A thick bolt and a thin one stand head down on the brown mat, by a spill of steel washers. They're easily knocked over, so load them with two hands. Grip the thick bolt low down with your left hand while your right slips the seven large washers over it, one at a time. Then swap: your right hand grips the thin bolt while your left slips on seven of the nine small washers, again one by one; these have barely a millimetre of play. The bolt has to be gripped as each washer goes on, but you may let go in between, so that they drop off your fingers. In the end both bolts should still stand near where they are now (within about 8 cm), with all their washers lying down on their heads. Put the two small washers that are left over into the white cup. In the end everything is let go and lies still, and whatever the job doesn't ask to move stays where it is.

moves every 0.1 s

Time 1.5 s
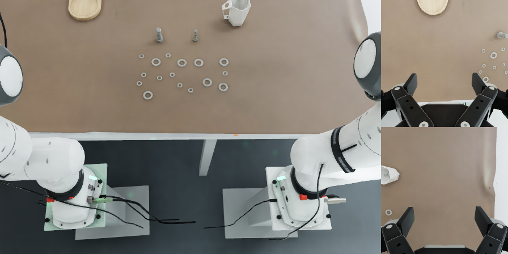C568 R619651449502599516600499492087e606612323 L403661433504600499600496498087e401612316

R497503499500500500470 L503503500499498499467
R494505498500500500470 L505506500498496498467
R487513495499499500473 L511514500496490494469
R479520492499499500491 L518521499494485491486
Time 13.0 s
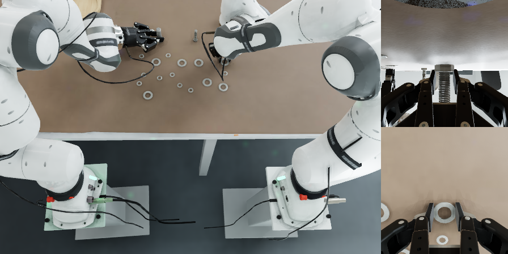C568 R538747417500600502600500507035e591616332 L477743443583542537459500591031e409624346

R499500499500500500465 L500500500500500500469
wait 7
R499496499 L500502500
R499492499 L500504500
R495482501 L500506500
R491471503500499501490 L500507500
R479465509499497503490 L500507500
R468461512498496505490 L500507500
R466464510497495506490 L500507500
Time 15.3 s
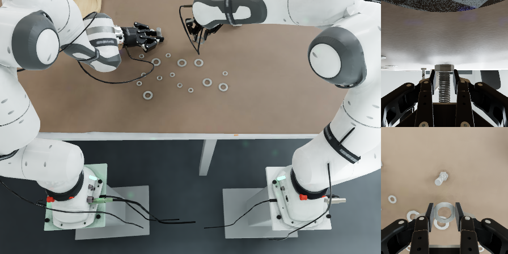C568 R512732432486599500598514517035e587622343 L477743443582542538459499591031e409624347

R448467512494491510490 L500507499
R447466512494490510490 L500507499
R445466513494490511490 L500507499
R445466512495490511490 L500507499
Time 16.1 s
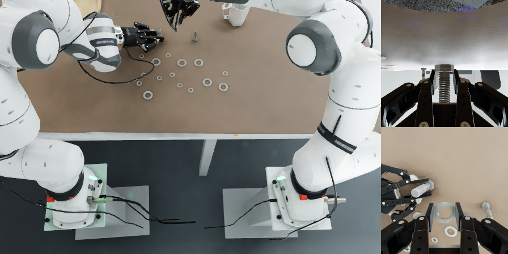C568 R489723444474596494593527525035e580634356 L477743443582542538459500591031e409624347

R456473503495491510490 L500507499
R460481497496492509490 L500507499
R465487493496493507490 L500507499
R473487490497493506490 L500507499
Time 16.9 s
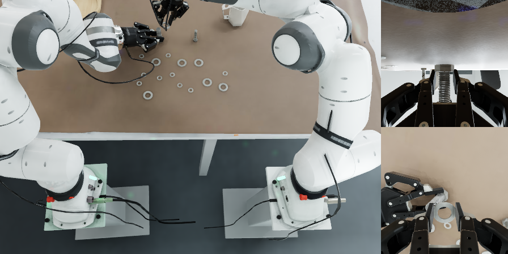C568 R480729445471595490591531527035e576643362 L477743443582542538459500591031e409624347

R482482490499495505490 L500507499
R482483491500495505490 L500507499
R482483492500495505490 L500507499
R483483492500495505490 L500507499
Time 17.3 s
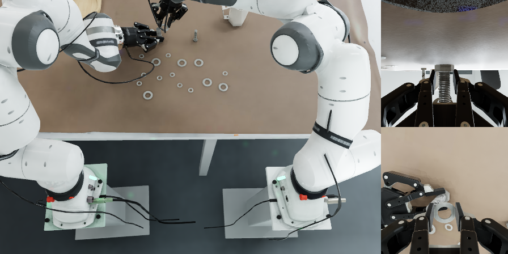C568 R479731444471595489591531527035e575644362 L477743443582542538459500591031e409624347

R484481492500495505490 L500507499
R485479493500495505490 L500507499
R485479493500495505490 L500507499
R485479493500495505490 L500507499
R485479493500495505490 L500507499
R485479493500495505490 L500507499
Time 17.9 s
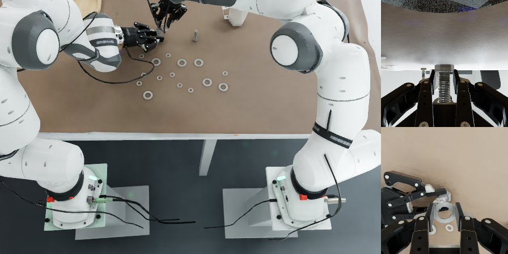C568 R478730444470595489590532529035e575644362 L476743443582542538459500591031e409624347

R487480493500496505490 L500507499
R492484494499498503490 L500507499
R498489495 L500507499
R503494496 L500507499
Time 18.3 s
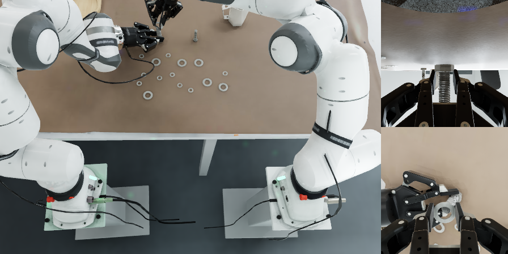C568 R474726443466593489588536531035e574644362 L477743443582542538459500591031e409624347

R505497496 L500507499
R505498496 L500507499
R505498497 L500507499
R504498498 L500507499
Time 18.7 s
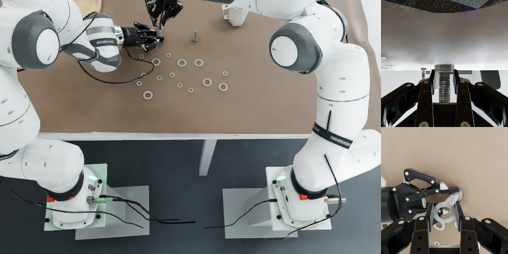C568 R474726443467593488588536531035e574643362 L477743443582542538459500591031e409624347

R504499499 L500507499
R503501499 L500507499
R503502499 L500507499
R502502499 L500507499
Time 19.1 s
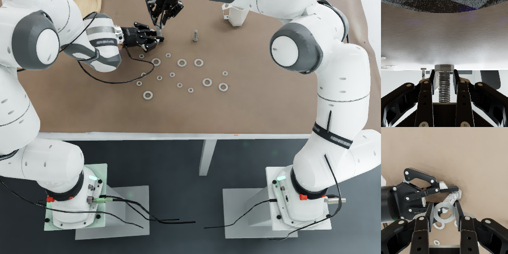C568 R475725443467594488588535531035e574643362 L477743443582542538459500591031e409624347

R502502499 L500507499
R501502499 L500507499
L500507499
L500507499
L500507499
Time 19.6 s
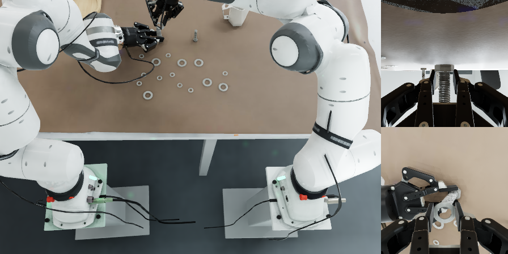C568 R475726442467594487588535531035e574643362 L477743443582542538459500591031e409624347

L500507499
L500507499
L500507499
L500507499
L500507499
L500507499
R499503502 L500507499
R499506503 L500507499
R498508503 L500507499
R497510503 L500507499
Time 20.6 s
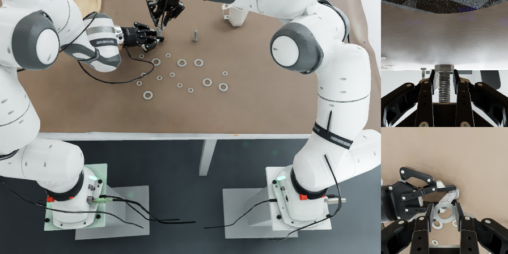C568 R476726442468594487589535531035e574643361 L477743443582542538458500591031e409624347

R496510502 L500507499
R495510502 L500507499
R494510502 L500507499
R494509503 L500507499
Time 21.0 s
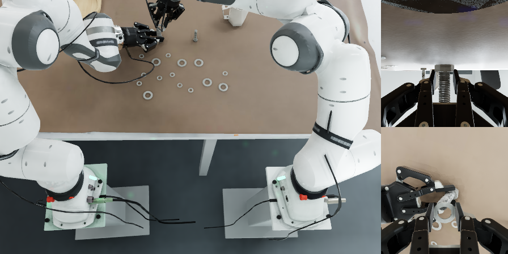C568 R476728442468594487589535530035e575643361 L477743443582542538458500591031e409624347

R492509503 L500507499
R491508503 L500507499
R489508503 L500507499
R488508502 L500507499
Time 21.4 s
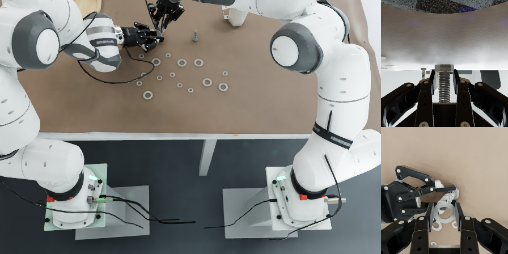C568 R475729441468594487589535531035e574643361 L477743443582542538458500591031e409624347

R488509503 L500507499
R488510503 L500507499
R489511504 L500507499
R490512505 L500507499
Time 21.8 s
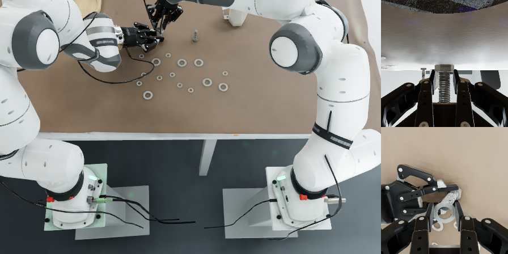C568 R474729441468594487589534531035e574643361 L477743443582542538458500591031e409624347

R493513506 L500507499
R494514506 L500507499
R494514506 L500507499
R494514505 L500507499
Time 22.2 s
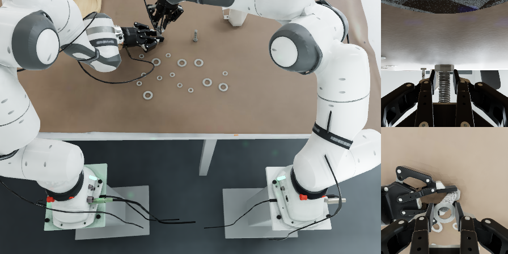C568 R475729441468594488589534531035e574643361 L477743443582542538458500591031e409624347

R493513504 L500507499
R493513503 L500507499
R492513503 L500507499
R492513503 L500507499
R492513503 L500507499
R493512502 L500507499
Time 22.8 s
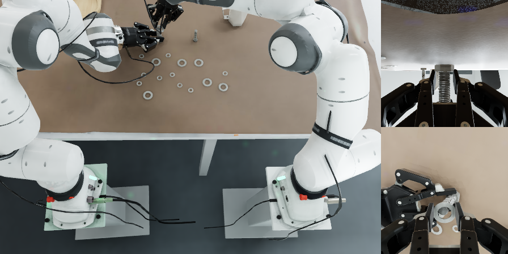C568 R474730443467594489589535530035e574644362 L477743443582542538459499591031e409624347

R494511500 L500507499
R495509498 L500507499
R496509498 L500507499
R497507500 L500507499
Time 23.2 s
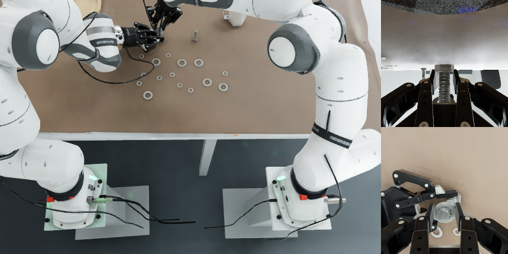C568 R474733442467594488589535530035e573645362 L477743443583542538459499591031e409624347

R498502501 L500507499
R498495501 L500507499
R498491501 L500507499
R498490501 L500507499
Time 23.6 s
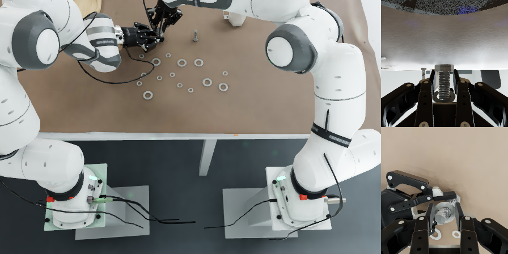C568 R473734442467594487589535530035e573646363 L477743443583542538459499591031e409624347

R498492501 L500507499
R499495500 L500507499
R499497500 L500507499
R499498499 L500507499
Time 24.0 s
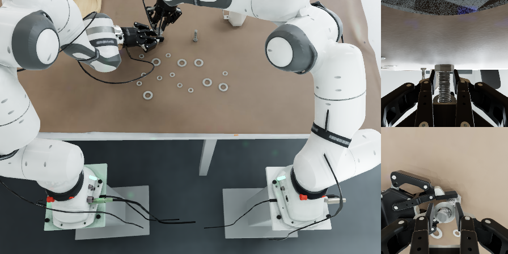C568 R473733443467594487589535530035e573646363 L476743443583542538459499591031e409624347

R499498499 L500507499
L500507499
L500507499
L500507499
L501507499
R500499499501500500514 L501507499
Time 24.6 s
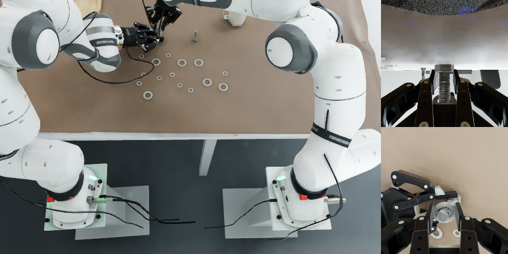C568 R473733443467594487588535531035e573646363 L476743443582542538458499591031e409624347

R500499499501500500513 L501507499
R500499499501500500513 L501507499
R502499500500500500506 L501507499
R507498503500501499510 L501507499
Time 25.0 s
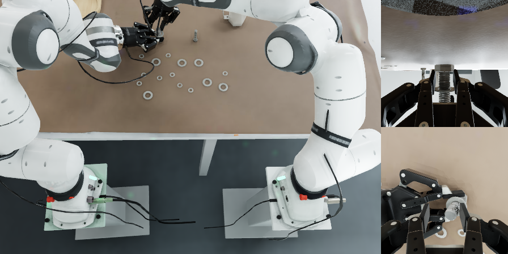C568 R471732441466593488588536532048e572646363 L476743443582542538458499591031e409624347

R509496504500501499510 L501507499
R510487502500501499509 L501507499
R511479499 L501507499
R519482488500504495500 L501507499
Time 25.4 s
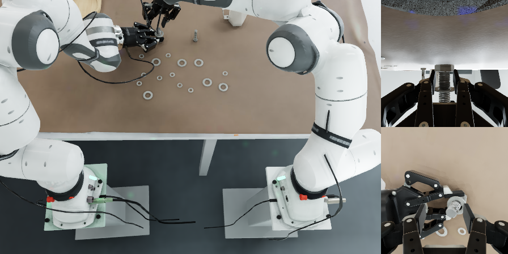C568 R471728442466593489588536532058e573644362 L476743443582542538458499591031e409624347

R527489477500507490500 L501507499
R536500466500509486500 L501507499
R543508460502510483500 L501507499
R539509468502508486500 L501507499
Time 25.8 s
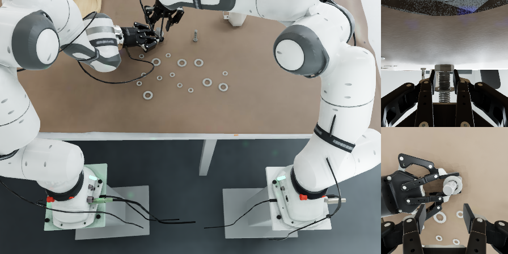C568 R476726434474596491593527525058e574637356 L476743443582542538458499591031e409624347

R539510468503509486500 L501507499
R541510469504509486500 L501507499
R536509476504508488500 L501507499
R536509473504508488500 L501507499
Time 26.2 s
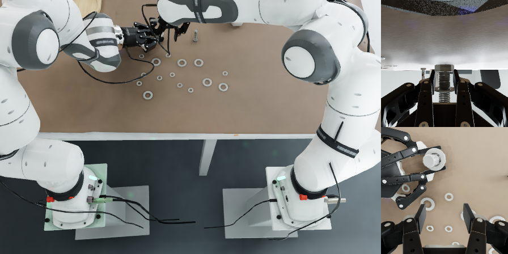C568 R484728425486599494597515518058e576629348 L476743443582542538458499591031e409624347

R538509471504509487500 L501507499
R533507478504508490500 L501507499
R530509480504507491500 L501507499
R529512483504507491500 L501507499
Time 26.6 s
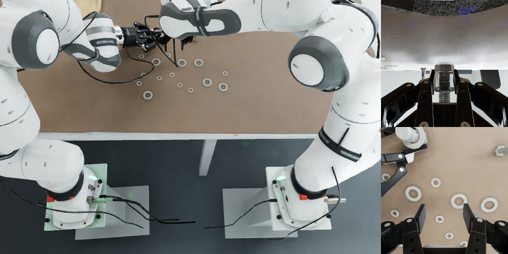C568 R490731417495600497599506512058e577625343 L476743443582542538458499591031e409624347

R525517488503506493500 L501507499
R520521492502504495500 L501507499
R516524498502502497500 L501507499
R514525501502501498500 L501507499
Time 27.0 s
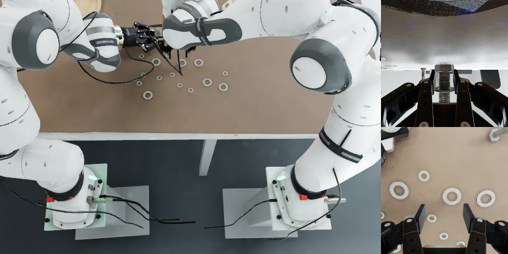C568 R494736413499600498600501509058e577624341 L476743443582542538458499591031e409624347

R511525503 L501507499
R508524504 L501507499
R506520505 L501507499
R505518506 L501507499
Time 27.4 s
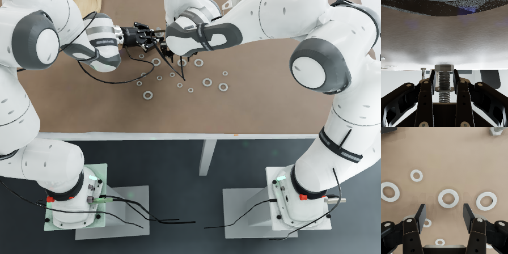C568 R495741412499600499600501509058e577624341 L476743443582542538458499591031e409624347

R504517507 L501507499
R504515507 L501507499
R503515507 L501507499
R503516507 L501507499
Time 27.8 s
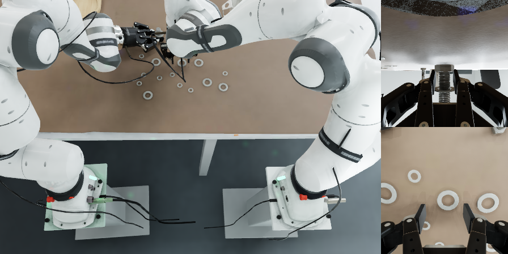C568 R495743412499600499600501509058e577625342 L476743443582542538458499591031e409624347

R504516507 L501507499
R504515506 L501507499
R504514506 L501507499
R504513507 L501507499
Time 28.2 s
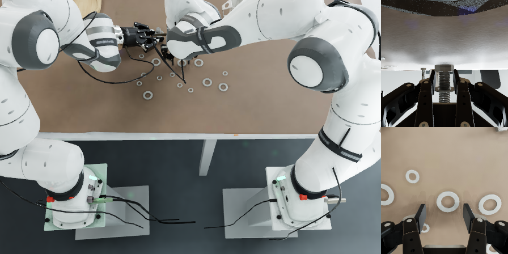C568 R496745412499600499600501509058e576625342 L476743443582542538458499591031e409624347

R504513507 L501507499
R504513507 L501507499
R504512507 L501507499
R504511507 L501507499
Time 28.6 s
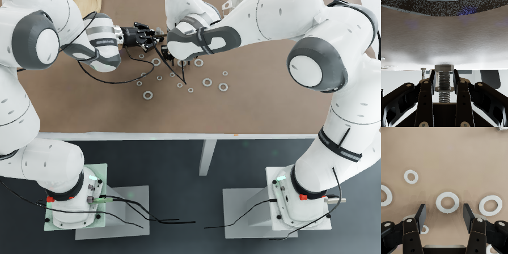C568 R496745412499600499600501509058e576625342 L476743443582542538458499591031e409624347

R503510507 L501507499
R503509507 L501507499
R502508506 L501507499
R501506504 L501507499
